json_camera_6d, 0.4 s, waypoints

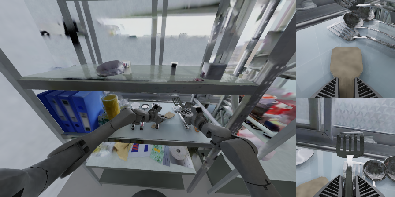R 289 107 694, -8 -19 98, 99 -14 6, 20. L 148 170 743, 63 20 75, 65 38 -65, 23. Base. Camera 541, 1 -87 -50
{"right": {"position": [0.289, 0.107, 0.694], "rotation": [-0.124, -0.972, -0.198, 0.989, -0.138, 0.059], "gripper": 0.020}, "left": {"position": [0.148, 0.170, 0.743], "rotation": [0.416, -0.903, -0.111, 0.654, 0.382, -0.653], "gripper": 0.023}, "base": [0.000, 0.000, 0.000]}

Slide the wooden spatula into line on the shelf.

{"right": {"position": [0.289, 0.107, 0.694], "rotation": [-0.124, -0.973, -0.197, 0.989, -0.138, 0.059], "gripper": 0.000}, "left": {"position": [0.153, 0.157, 0.760], "rotation": [0.394, -0.913, -0.105, 0.688, 0.369, -0.626], "gripper": 0.000}, "base": [0.000, 0.000, 0.000]}
